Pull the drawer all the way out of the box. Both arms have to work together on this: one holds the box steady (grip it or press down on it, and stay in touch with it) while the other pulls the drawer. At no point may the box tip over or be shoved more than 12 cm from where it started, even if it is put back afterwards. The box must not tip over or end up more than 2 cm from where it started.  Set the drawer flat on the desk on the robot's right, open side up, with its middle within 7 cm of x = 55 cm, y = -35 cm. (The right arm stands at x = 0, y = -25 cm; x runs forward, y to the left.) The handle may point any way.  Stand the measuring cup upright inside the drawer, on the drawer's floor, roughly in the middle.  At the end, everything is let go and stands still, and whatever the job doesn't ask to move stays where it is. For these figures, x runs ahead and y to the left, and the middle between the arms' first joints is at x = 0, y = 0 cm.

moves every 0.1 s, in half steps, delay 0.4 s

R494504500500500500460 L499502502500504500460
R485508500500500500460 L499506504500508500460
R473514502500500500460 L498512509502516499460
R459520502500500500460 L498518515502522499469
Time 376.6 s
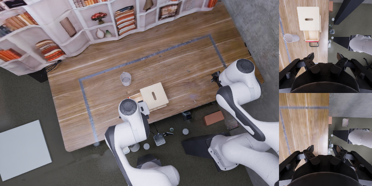C576 R608775327501600500534500406085e648691216 L491777284500600499534499406085e531690174

R440532503500500500460 L496532522502534499479
R428540503499502502460 L494542529501542498488
R417548502497502503460 L493552531501550498500
R411552502497502503463 L491556534501552498500
R407554503496502501472 L490558534501556498500
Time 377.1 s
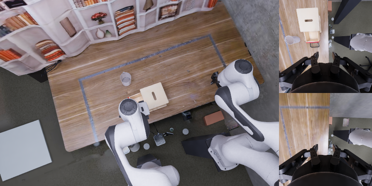C576 R606775327502600501535500406051e647690217 L491777285500600500528500404046e530690175

R405554504496502501481 L490558534503556497500
R404552506496502501490 L490558534504556499500
R404550506 L490556534504556499500
R402550509 L491556534502558499500
R402550507 L491556534502558499500
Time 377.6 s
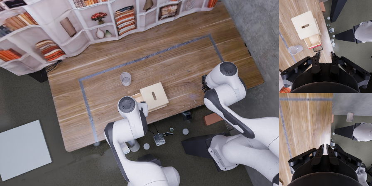C576 R593782328502600502535501406006e644687224 L490784291502600502499502400039e525687180

R402552507 L492556536502558499500
R400552507 L489554539502556499500
R400552507497502503499 L489554539502556499500
R400552507495502504499 L487552541502556499500
R402554507 L490552543501556498500
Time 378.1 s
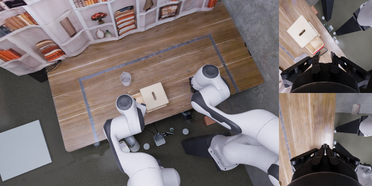C576 R578790328502600502536501407001e638684235 L489793297504600505465506406039e519684189

R402554507 L490552545503556497500
R402554507 L490552545503556495500
R402554509 L490554545503556497500
R405552510 L492552542503554497500
R414550511 L493548540503548497500
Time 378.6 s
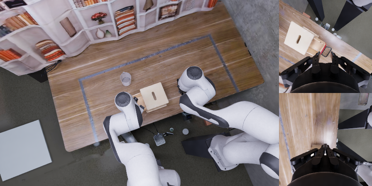C576 R562798329501600501536501407001e631683247 L488801303506600505436508424039e515683199

R430542511 L493540533501538498500
R441538512 L494532527501530498500
R451532511 L494526523501522498500
R457526509 L496522520501518498500
R462524505 L495520518502514499500
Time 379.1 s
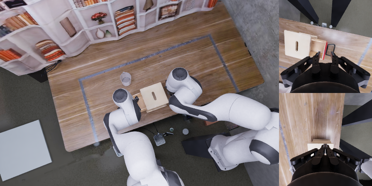C576 R546805329500600500535500406001e623684260 L487808309509599505415511449039e513683210

R470520505 L496516514500512500500
R474518504 L497514511500508500500
R474518504 L497514511499508498500
R474518504 L497514509501508498500
R472518504 L497514509501508498500
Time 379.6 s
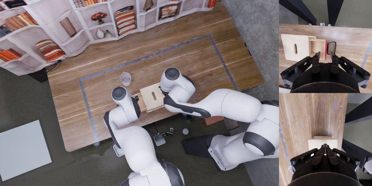C576 R539809330500600499535499406001e618686267 L486811312510599504409511460039e512683216

R476518503 L498514509499506498500
R480516504 L498512509
R486514502 L498510509
R490512503 L500510506
R490510503 L500510506
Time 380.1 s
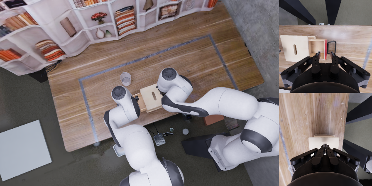C576 R536811331500600499535499406001e617687269 L486812312511599504408512464039e512683218

R492510502 L499508504
R492508500 L499506504
R494506500 L499504502
R496504499
hold
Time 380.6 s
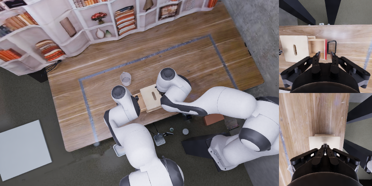C576 R535812331500600499535499406001e616688270 L486813313511599504407512465039e512684219

hold
hold
hold
hold
hold
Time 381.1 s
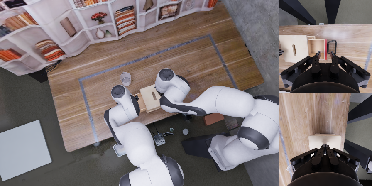C576 R534813331500600499535499406001e615688272 L486814313511599503407512465039e512684221

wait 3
R504512501 L502508499
R507524502 L504520501
R507532502 L504534501
R506540500 L506548500
R508538500 L506560500
R509532502 L506562500
R509522502 L506550500
R509516502 L504542501
R509514502 L506536500
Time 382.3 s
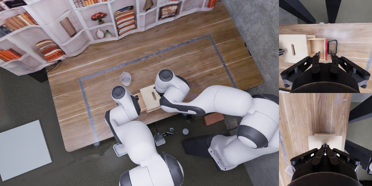C576 R533816331500600500535500406001e614689273 L486817314512599505407513465039e512684223

R509514502 L507532502
R509514502 L507530502
R509512502 L506524500
R511514501 L506522500
R510514499 L506522500
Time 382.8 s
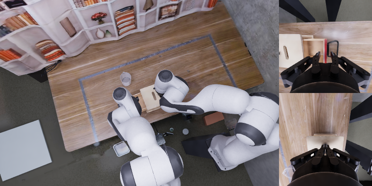C576 R533819331500600499535499406001e613690275 L487825314512599504407512465039e513686230

R510518499 L507524502
R510518499 L507522502
R510518499 L506518500
R510518499 L506514500
R510518499 L504508501
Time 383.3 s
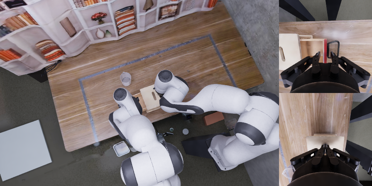C576 R533819331500600499535499406001e613690275 L487828314511599504407512465039e513687233

R510518499 L504506501
R510518499 L504506501
R510518499 L504506501
R510518499 L504506501
R510518499 L502504499
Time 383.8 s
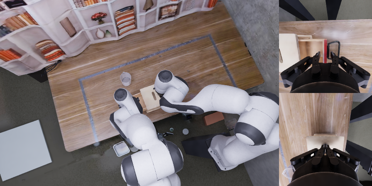C576 R533819331500600500535499406001e613690275 L487830314511599504407512465039e513688234

R510518499
R510518499
R510518499
R510518499
R510518499
R510518499
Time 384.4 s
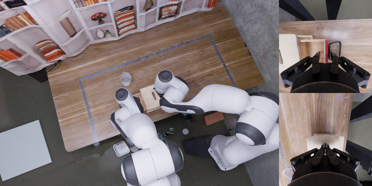C576 R533819331500600500535499406001e613690275 L488831314511599504407512465039e513688235

R510518499
R510518499 L501498502500502500460
R510518499 L501498502500502500460
R510518499 L500498500500500500464
R510518499 L500498500500500500474
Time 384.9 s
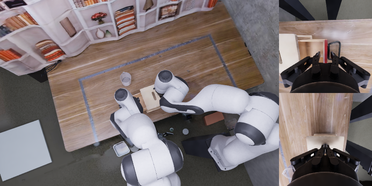C576 R533819331500600500535499406001e613690275 L488831314511599504407512465039e513688235

R510518499 L500498500500500500484
R510518499 L500500500500500500486
R510518499 L500500500500500500486
R510518499 L500500500500500500486
R510518499
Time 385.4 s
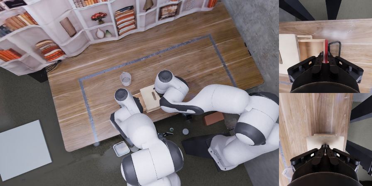C576 R533819331500600500535499406001e613690275 L488831314511599504407512466014e513688235

R510518499
R510518499
R510518499
R510516499 L488494495498500509490
R510514499 L477490492494500516490
R510514499 L462486486494498521490
R510514499 L452484481494496521490
R510514499 L438486475496496514490
R510514499 L428490468498496509490
R510514499 L422482463499496504490
R510514499 L419472462
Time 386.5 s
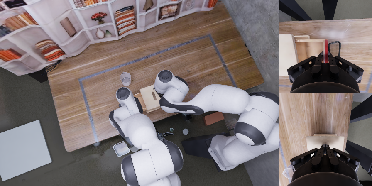C576 R533819331500600500535499406001e613690275 L485830314505600501406505467014e513688234

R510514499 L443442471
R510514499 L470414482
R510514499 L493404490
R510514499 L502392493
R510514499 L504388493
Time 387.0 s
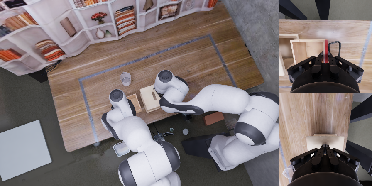C576 R533819331500600500535499406001e613690275 L471829309500600500406500465014e511687232

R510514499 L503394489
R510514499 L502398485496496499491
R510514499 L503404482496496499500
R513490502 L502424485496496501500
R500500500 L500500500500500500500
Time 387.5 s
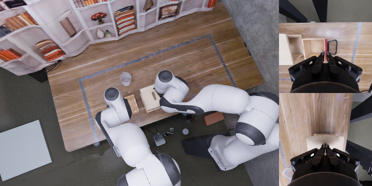C576 R533819331500600500535499406001e613690275 L469813309500600502406501467005e510684220

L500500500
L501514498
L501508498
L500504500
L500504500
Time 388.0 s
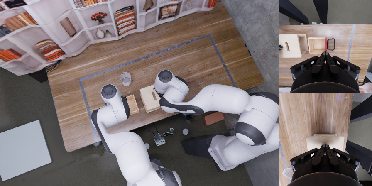C576 R533819331500600500535499406001e613690275 L468800309501600503405502467001e511683210

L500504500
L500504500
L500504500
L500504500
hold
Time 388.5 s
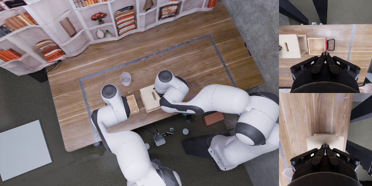C576 R533819331500600500535500406001e613690275 L468800309501600503405501467001e511683211

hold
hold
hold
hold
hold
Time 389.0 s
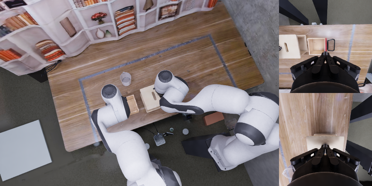C576 R533819331500600500535500406001e613690275 L468801309501600502405501467001e511683211

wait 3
R502486501 L502520499500500500539
R507470502 L502542499498500501539
R512444505 L502566499498500501536
R516418506 L502584499498498501526
R520410502 L504594499498500501517
R522410497 L502596499498500501508
R521432494 L502572499
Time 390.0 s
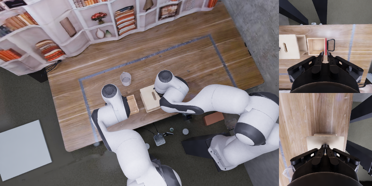C576 R533819332500600500535500406001e613690275 L468803309500600501405501467018e510683213

R519456492496496499499 L502562499
R516476491495496497499 L502554499
R514486490493496498499 L502548499
R514490490493496498499 L503544497
R514490490493496498499 L503540497
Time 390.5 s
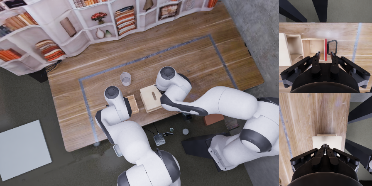C576 R534807334500600502533502406001e616687269 L468818309500600499406499466040e510685225

R510488493 L506534498
R507488494 L506528500
R501490496 L508526500
R499494496 L508524500
R497498497 L508524500
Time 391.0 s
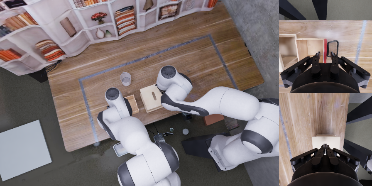C576 R536807333500600500534500406001e617687268 L468826309500600499406499466040e510687232

L508520498
L508516498
L506510498
L506506498
L506504498
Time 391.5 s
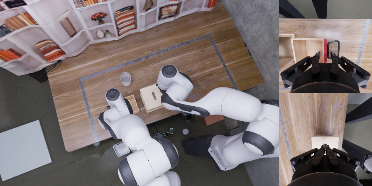C576 R536805332501600499535499406001e618686267 L468830309500600499406499466040e510688235

L506502498
L506502498
L503502497
L501500496
hold
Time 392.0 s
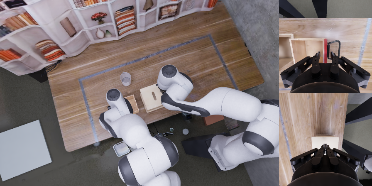C576 R536805332501600499535499406001e618686267 L468831310500600499406499466040e510689236

hold
hold
L502496501
L502496501
L502496499
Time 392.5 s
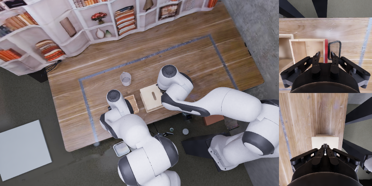C576 R536805332501600499535499406001e618686267 L469832309500600500406500467040e510689236

hold
hold
hold
hold
L499500498499500498460
L499500498500500500460
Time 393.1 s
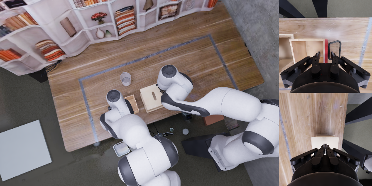C576 R536805332501600499535499406001e618686267 L469831309500600500406500467040e510689236

L500500500500500500464
L500500500500500500474
L500500500500500500484
L500500500500500500486
L500500500500500500486
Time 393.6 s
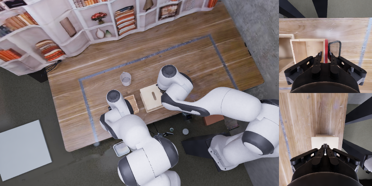C576 R536805332501600499535499406001e618686267 L469831309500600500406500467021e510688236

L500500500500500500486
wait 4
L500488500
L500476500
L500442500
L500410500
L498370499
L496342499
L495340497
L494348495
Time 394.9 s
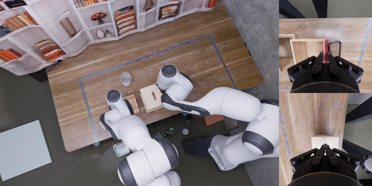C576 R536805332501600499535499406001e618686267 L469829309500600501405500468014e510688233

L494382493
L494414493
L493450496495496504490
L493474496495496504490
L491488498495496504490
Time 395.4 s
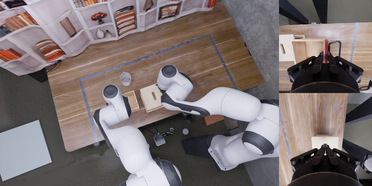C576 R536805332501600499535499406001e618686267 L469805310501600502405502469014e511683216

L492490500495496504490
L492490500495496504490
L492490500495496504490
L492492502495496504490
L493492504
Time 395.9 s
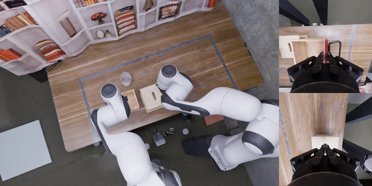C576 R536805332501600499535499406001e618686267 L470798309502600503405503469014e511683209

L497496503
hold
L499504502
L498506501
L498504501
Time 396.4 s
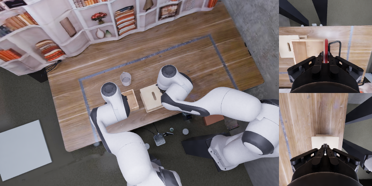C576 R536805332501600499535499406001e618686267 L469796309501600501405501467014e511683209

hold
hold
hold
hold
R524490511500502500540 L510500505502496499490
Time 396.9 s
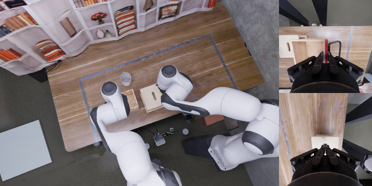C576 R536805332501600499535499406001e618686267 L469797309500600500406500467014e511683210

R549482523500504500540 L522500510502492499490
R573472534500506500540 L539500518502486499490
R593462537500506500540 L554500526502482499490
R606456533500504500540 L565500528502480499490
R588462513498502501540 L553502524501484498490
